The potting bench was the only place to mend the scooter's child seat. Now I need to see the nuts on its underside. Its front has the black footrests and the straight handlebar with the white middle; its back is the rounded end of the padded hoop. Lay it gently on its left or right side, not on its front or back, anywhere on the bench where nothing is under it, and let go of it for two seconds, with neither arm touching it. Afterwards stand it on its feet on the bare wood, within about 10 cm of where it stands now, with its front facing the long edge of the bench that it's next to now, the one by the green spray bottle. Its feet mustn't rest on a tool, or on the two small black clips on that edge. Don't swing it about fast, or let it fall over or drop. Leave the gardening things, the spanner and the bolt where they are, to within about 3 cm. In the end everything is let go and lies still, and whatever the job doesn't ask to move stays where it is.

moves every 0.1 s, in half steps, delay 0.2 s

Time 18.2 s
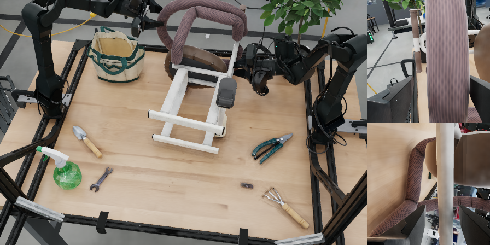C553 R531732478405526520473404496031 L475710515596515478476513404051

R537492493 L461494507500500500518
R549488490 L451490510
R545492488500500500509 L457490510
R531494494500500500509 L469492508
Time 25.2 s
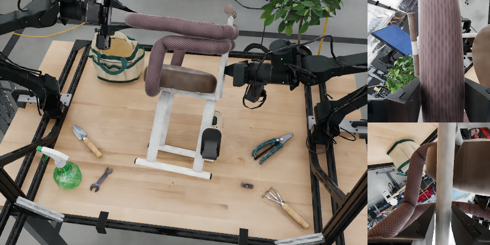C553 R518696438410524536456442431013 L459666455598507483484579440032

R481470430531476508490 L476474410525498491490
R481474430529474506490 L476484408525498493490
R480478428529474504490 L474484409527498492490
R480482426531474504490 L476488406527500492490
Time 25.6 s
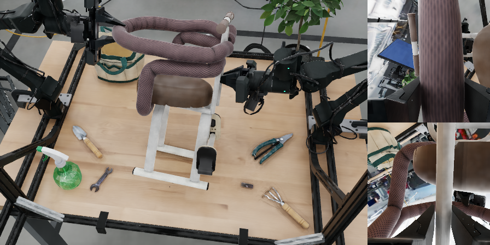C553 R514691424404513525471457414013 L453661436598505483488590457032

R480484424531474502490 L476494406527498492490
R481478430528478500490 L476490412525498491490
R483470436524480499490 L479484418523498493490
R486462439522490499490 L486474439519500493490
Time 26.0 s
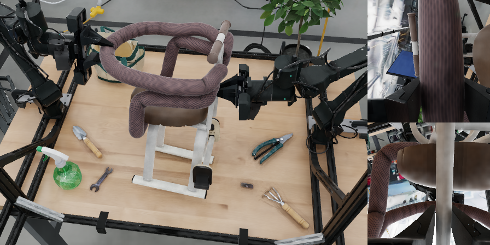C553 R511688407401509507491478403013 L448660414598503483493597478032

R491452445518498500490 L488468455515502494490
R495450448512506502490 L493474479511508494490
R498456452511510505490 L497482494509510495490
R495468450509512505490 L504492516507514495490
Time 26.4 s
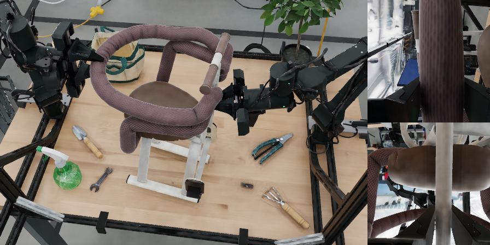C553 R508685396401514505494493400013 L446657404598502480496600492032

R493474450506514503490 L508500531506516497490
R492478455503516504490 L516502544502520498490
R491476461501516506490 L518502548502520498490
R488476467499516506490 L523502549502520498490
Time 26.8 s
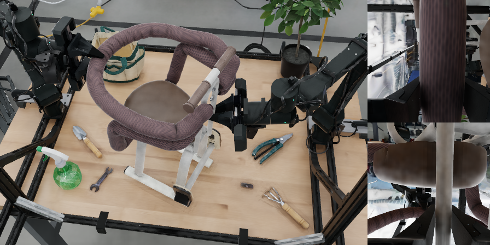C553 R506684385402513514486501401013 L447657409595502468497600496033

R486476470499516506490 L525500551502518500490
R482478472499516504490 L531498550500520500490
R480478474499516504490 L533498548500520500490
R479478479499516504490 L538500545500520500490
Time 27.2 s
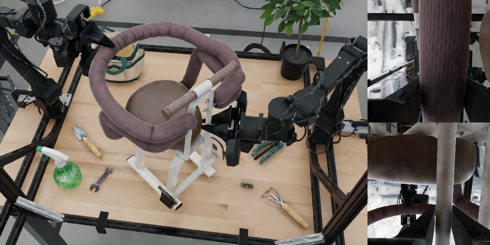C553 R503683378404511524476502403013 L452657417590502456497600497033

R477480479499516504490 L540496547500520498490
R473482481499516504490 L546498544500520498490
R472482484499516504490 L546496540500520498490
R468484488499516504490 L549494538500520498490
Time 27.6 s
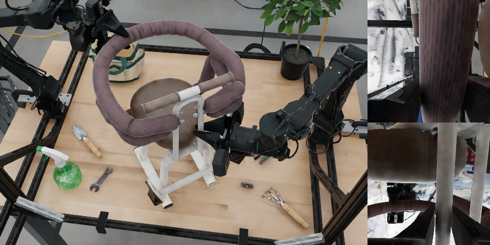C553 R498682373407510535465502406013 L459658427583503444495600497033

R466482490500516502490 L549494536500520498490
R465484493500516502490 L550494530500520498490
R465486493500516502490 L550494528502520498490
R467490498500514502490 L547498522500518498490
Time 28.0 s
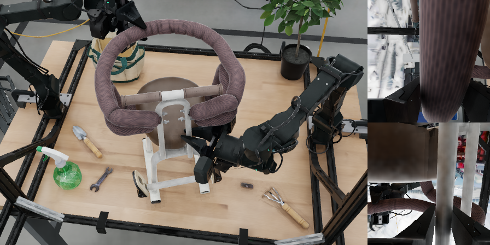C553 R489681370412508547453503412013 L471659435572502431495600498033

R470492500498512502490 L543500519500516498490
R478500499498508502490 L532508514500512498490
R484508500498506502490 L524512511502508498490
R492514499 L513516508
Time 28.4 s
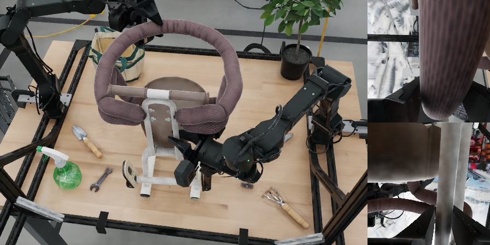C553 R482683370417508555445503416014 L479661439563502422494600498033

R496514499498502502490 L507514505502500498490
R502510498 L503514506
R501508496 L501510504
R503506496 L501508504
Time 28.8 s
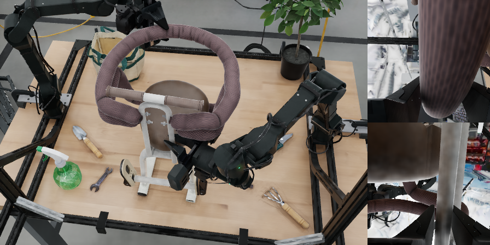C553 R481687371418507557443504418013 L481664439561503421494600498032

R503508496 L500508500
R503506494 L500506500
R503504492
R501504492
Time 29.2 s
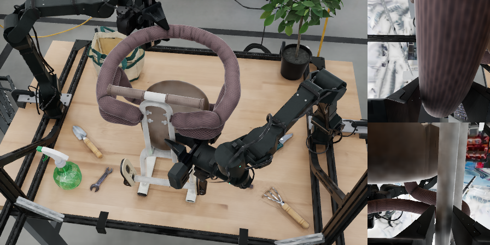C553 R481687372418507557443501418013 L482665441563502422495600498032

R501506492
R501506494
R501504492
R501504492
R501504492
R503504492
R503504492
R501504494
R503504492
R503506492
R501506496 L499504506498500500490
R500508500500496498490 L497508510496500499490
R500506502 L500510512
R502506500498498498490 L499508510
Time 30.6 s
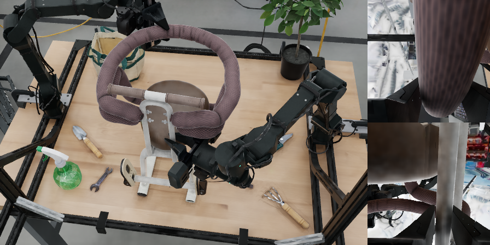C553 R481687372418507557443500418013 L482666441563501423496600498032

R501506496500498498519 L499502504498502500523
R501504494500498498519 L500504502498502500523
R501506492502496498516 L500500498498502500520
L498496500
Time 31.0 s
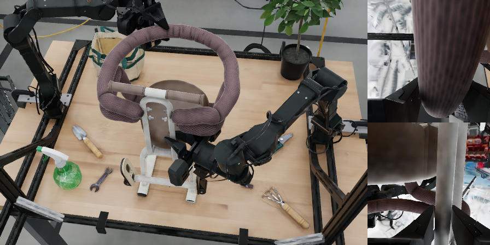C553 R481688372418508556444499417021 L481668443563500422496600496041

L500494502
L500496502
L498496500
R509498493500500500505 L493498509500498500526
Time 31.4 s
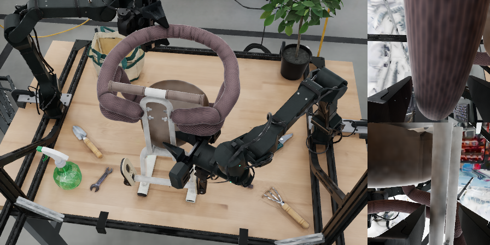C553 R481688372417508555445500417030 L481668442562500422496600496053

R517498488500500500505 L486498516500496500526
R535500477500496500500 L472498534500494500516
R549502471500490500500 L461498541500494500500
R562510466500478500500 L452498549500492500500
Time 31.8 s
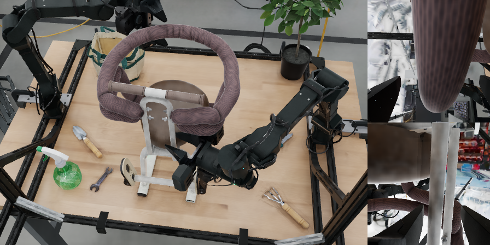C553 R484688370416508554445500416035 L479668446564499423496600496078

R568518467500466500500 L448500549500492500500
R565520473500466500514 L451502545500492500500
R560516478502472500514 L453500542500492500500
R545508486502484500509 L466500531
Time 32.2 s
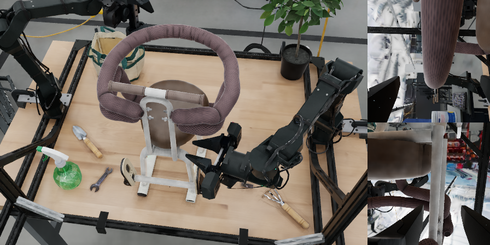C553 R497690364409508540460500408037 L470667454568499427496600495078

R531502492500492500500 L475500521502496500500
R516500496 L487500510
R506502499 L494500503
hold
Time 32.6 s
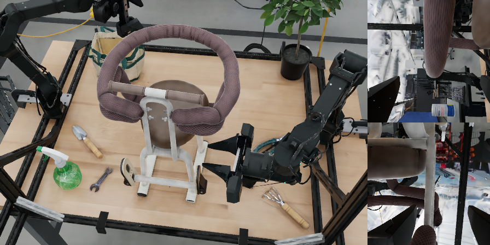C553 R505691361405508530470500405048 L464667460570500429496600496078

hold
hold
hold
hold
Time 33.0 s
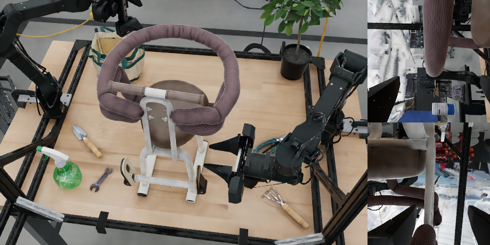C553 R506691361405508530470500405048 L463667460571500429496600496078

hold
hold
hold
hold
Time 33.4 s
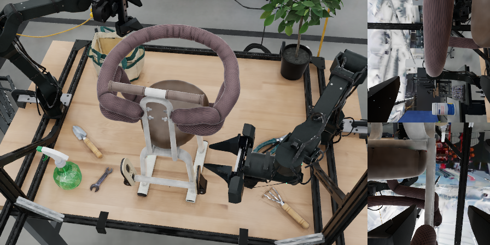C553 R506691361405508530470500405048 L463667460571500429496600496078

hold
hold
hold
hold
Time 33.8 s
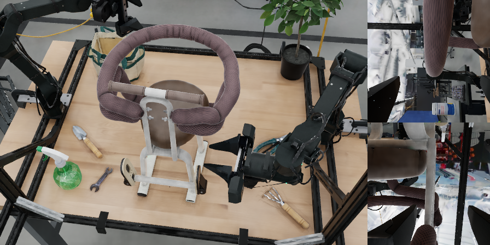C553 R506691361405508530470500405048 L463667460571500429496600496078

done
